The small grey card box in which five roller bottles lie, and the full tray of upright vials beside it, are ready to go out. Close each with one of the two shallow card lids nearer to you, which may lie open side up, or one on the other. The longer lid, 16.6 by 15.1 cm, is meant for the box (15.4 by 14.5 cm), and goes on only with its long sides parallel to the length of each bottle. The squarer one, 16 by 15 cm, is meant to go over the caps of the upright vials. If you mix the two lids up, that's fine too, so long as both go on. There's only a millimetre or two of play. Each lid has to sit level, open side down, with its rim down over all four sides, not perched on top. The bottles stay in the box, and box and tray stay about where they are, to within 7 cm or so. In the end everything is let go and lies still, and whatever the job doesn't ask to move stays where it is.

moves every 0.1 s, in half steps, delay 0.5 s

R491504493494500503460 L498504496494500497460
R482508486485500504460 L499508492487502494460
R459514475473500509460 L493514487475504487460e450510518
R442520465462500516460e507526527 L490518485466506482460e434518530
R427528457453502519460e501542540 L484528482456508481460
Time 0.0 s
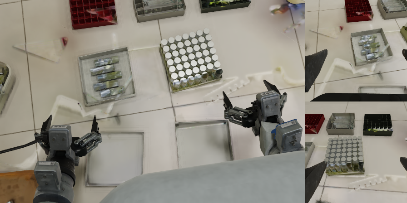C579 R553745310477556579596500527101e600672170 L454747293503557582600496499101e449671146

R423538453448500518460 L488534480452508476460
R415544452445500520468 L482542482452506476467e237450632
R420558446444496515481e627530686 L483568460441512475480e215408682
R415576438438494517500e578536678 L476584451431514474494e259404713
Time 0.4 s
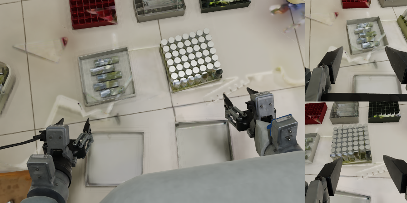C579 R548749305475568569596509526054e600674172 L454752289510569572599487499055e442672149

R417588434433496518500e535540661 L460596449426512475500e309402735
R424594441436498517500e501542641 L445604453428510477500e367414740
R431596450442498515500 L438606458432508480500e418422748
R437598454448500514500 L446608459434506478500e462436767
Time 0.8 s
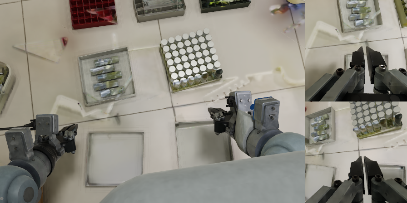C579 R532757295464583542593532516002e610681190 L455757285527583549595469500003e415671165

R439598454450500514500e473520626 L440616459430508478500e505442811
R451590458456498511500e475510628 L420620464432508482500e548448838
R468586468463498506500 L392622475433508486500e601466854
R479564477473500503500 L357608499446508500500e616468816
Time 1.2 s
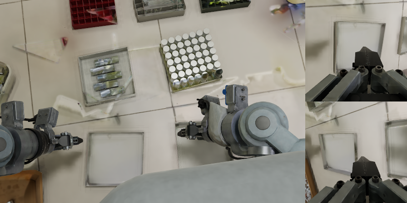C579 R514772281450587501587550499000e618689220 L457772277547587511587452507000e385659201

R489544487484498500500e480496566 L328590528460510511500e625472771
R499522494494500501500e493492539 L320564561480508520500e601468701
R502510500 L344536574495508522500e568468627
R504504498 L398516558504506517500e530478554
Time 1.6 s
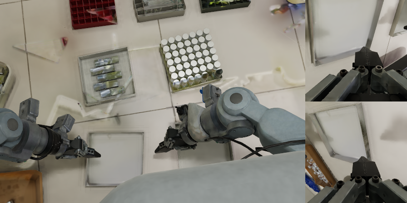C579 R500789271440575472580556480000e612693242 L468784266565575485576438519000e385658230

L470504513
L500502496
hold
hold
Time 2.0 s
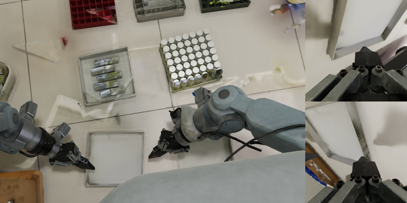C579 R498796269439571465579555474000e608693254 L457795263566567467575441530000e397658262

hold
hold
hold
hold
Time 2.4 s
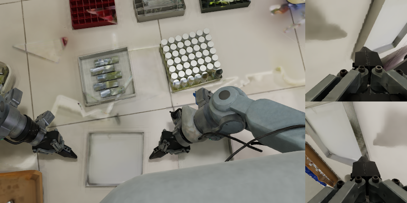C579 R498796269439571465579555474000e608693254 L449797268563571467578444528000e401656268

R498512500 L506512497
R494524501 L513526495
R490530497e482500530 L516532498
R488530497e481498538 L514532504e540526523
R492524497 L513522506e537516527
R486514496 L504516496
R484506498e489494529 L506506503
R484502500e490490537 L512502501
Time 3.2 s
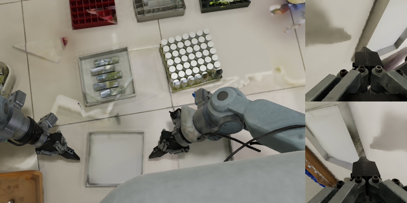C579 R497799269439571466579556474000e606693255 L450800267563571467578444529000e403659269

R490502501 L514500500e520496520
R486498500 L518498504e525494525
R484492498 L512494503
R484490498e499486528 L512492503
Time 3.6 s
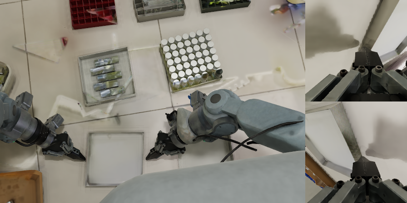C579 R495803269439571465579555474000e604693259 L453804268563571467578444529000e409662272

R484480502506500503500e508480531 L511484507506500497500
R485472504510498501500 L513476512512500497500e492464517
R481458504514500504500 L511466511514500498500e486450518
R481454504516500504500 L509460509514500498500
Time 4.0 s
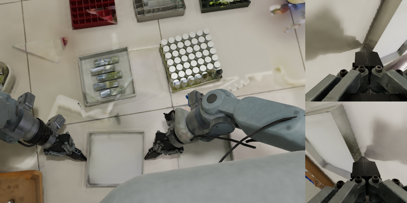C579 R494804269440572465580554475000e603692264 L454805267562571467579445528000e411661275

R482458500511498505500e521482511 L511464507512498497500
R480466498507498505500e511484513 L511472505508500497500
R484478498 L514482504
R484484496 L512492503
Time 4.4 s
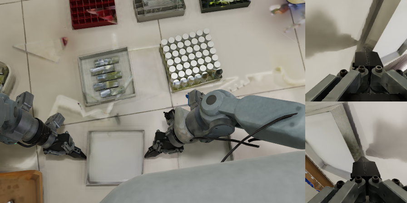C579 R494802271441575470581555477000e605689268 L454802269561573471579444525000e409657276

R484488496 L512494503
R484490496 L512494503
R484490496 L512496503
R484488496 L512496503
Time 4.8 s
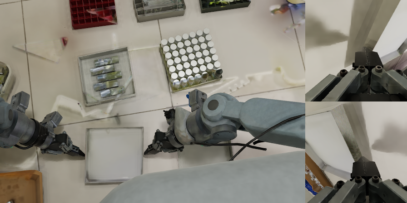C579 R494797272441577475581556482000e609686268 L454797270561575476579442520000e405650277

R484490496 L512496503
R484490496 L512496503
R484490498 L512496503
R484490498 L512496503
R484490496 L512496503
R484490496 L512496503
R484490498 L512496503
R485484506509498505500 L511490509510496497500
R484478516520496504500 L510484515523494497500
R483464526537490508500 L512470520539490497500
R484458536551486510500 L513460526551486498500
R486456537553486512500 L516456522553484498500
R486458535551484512500 L518458520553486498500e444492425
R487464529549486512500 L518466518551488498500e456510428
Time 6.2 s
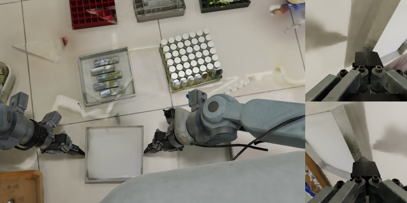C579 R494796273441578479581558486000e611685268 L454796271562576482579441518000e403648275

R487470527547488512500e515502478 L516472516548488500500
R488482517543488513500e509508473 L517482512546492503500
R488490513539490513500 L517490510542494503500
R490496513539490511500 L519494508540496503500e496556449
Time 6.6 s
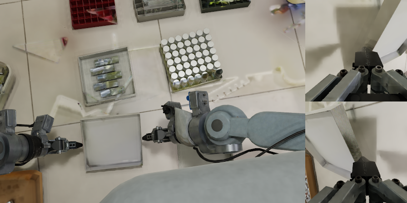C579 R493790283437578503577561516000e615682267 L453790278561578517579438501000e393642266

R489498509537490510500 L517498510540498505500e488560416
R485498506535490512500 L511496513538494504500
R485500504533490514500 L508496515538494504500
R486500502533490512500 L508496517538494504500e507568340
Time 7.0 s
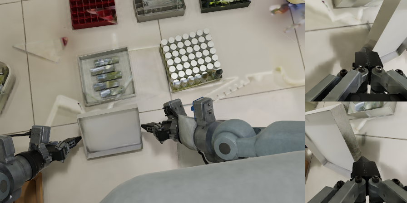C579 R492785291431568524570556544000e618681264 L453786283556568548581443486000e387647254

R486502500531490512500e479528475 L506496517537492506500e529570342
R484502496529490511500e477530471 L502496516536492506500e546570350
R486502496529492511500 L505498513534494506500e565570357
R485500494525492509500 L505500507530494506500
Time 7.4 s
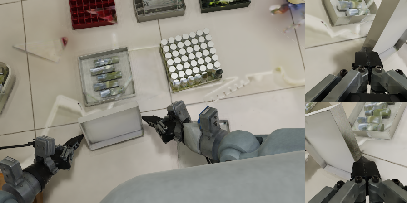C579 R493785297425554538564545562000e617684262 L454786284552554566584453473000e386659236

R481500490523492509500 L502500502526494505500
R483498488519494508500e476528463 L504498502522498505500
R484502484515494506500e479528455 L502500500516498504500
R486500484509496505500 L506500501512498501500
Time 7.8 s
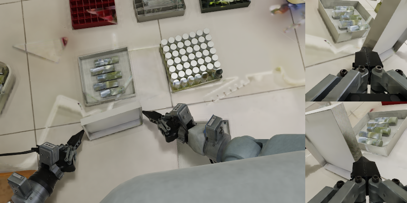C579 R493785300420539545558532575000e613688258 L454785288547538579587466465000e391671208

R486498486505498505500 L508498499508500501500e550522468
R486504482 L509506495
R488512478e488516466 L511512491
R493512471498496500500e495512457 L518514480
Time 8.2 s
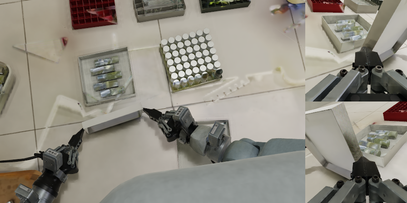C579 R492785302417527549554522581000e609692254 L454785289544526586589476462000e407682188

R498512464496498500500 L521512472496502498500
R500510452490498499500 L525512459491502495500
R503510440484496496500 L530510451485504494500e517486458
R503512438476496495500e529488459 L530512449477504493500e516480452
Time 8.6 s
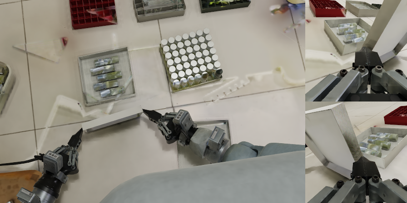C579 R492786301416523550554519582000e607695250 L453786289542523588590479462000e416687182

R501514442470498494500e527488459 L528512455475502491500
R500514450465500492500 L527512463469502488500
R497514453463498492500 L524516467463502486500
R497514461459498491500 L524516471459504485500
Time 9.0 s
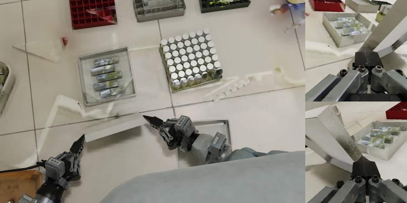C579 R494788296417527548554522581000e608695244 L455789284542526587590476463000e419687178

R496518465453498488500 L523520473456504485500
R493518475449498488500 L522522481452502482500e479490510
R490520481447498488500 L520526486450502482500e484502520
R487518488457498489500e486508516 L514518502460502483500
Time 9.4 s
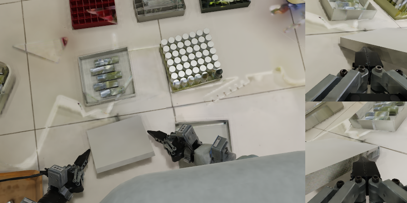C579 R497793286419543541556536574000e614692240 L458793274544542579588462471000e418682171

R485514492465498492500e478514512 L509514511469502488500
R485510492476500497500 L509512507481502492500
R487506492488498499500 L514508504489502495500
R487488490494498501500 L514490500495500495500
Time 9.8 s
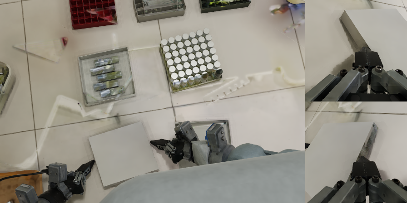C579 R499800280425563521562554557000e617690243 L460801267551562560582444488000e412678172

R487472490 L514472500
R480458518498502500500 L507458529500502500500
R472452547500506496500 L499454560500502504500
R467450577505506495500 L491454594501502506500
